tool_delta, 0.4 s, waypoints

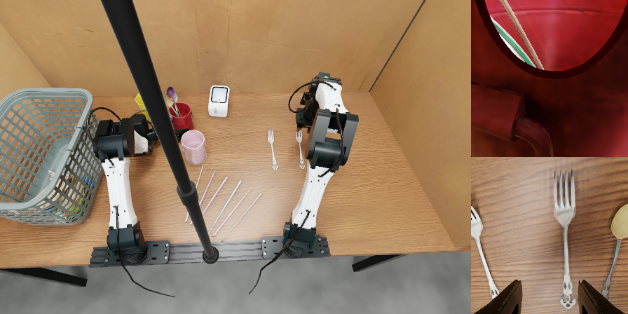R 274 738 616, -6 99 13, 99 8 -11, 38. L -235 821 713, 78 15 60, 61 -2 -79, 89. Camera 852, 1 84 55, 100 -1 0

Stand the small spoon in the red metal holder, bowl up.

R502567510493485510501 L500500500500500500495
